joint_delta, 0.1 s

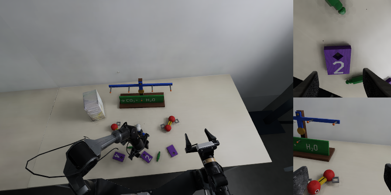R joints 7 -1 0 -5 14 0, 183 -282 214, 99 11 -13, 12 -99 7, 100. L joints -49 109 -60 -31 49 -76, 162 -1 59, -22 -26 -94, 75 -66 0, 57. Camera -87 -25 983, 56 -3 -83, -9 -100 -3

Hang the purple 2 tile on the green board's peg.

L486518511483472511499
